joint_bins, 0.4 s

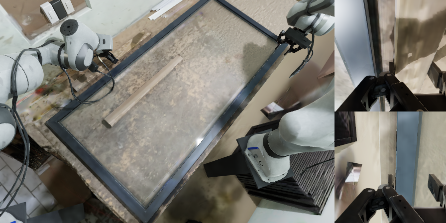R joints -20 23 -15 -121 10 143 17, 471 -905 81, 0 0 -100, 85 53 0, 53. L joints -35 66 -6 -62 -5 151 27, 667 18 20, 24 -34 -91, 85 52 3, 52. Camera 3 1 868, 32 -20 -93, -29 -95 10

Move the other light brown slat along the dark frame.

128 128 128 128 128 128 128 154 129 129 127 128 129 128 128 193
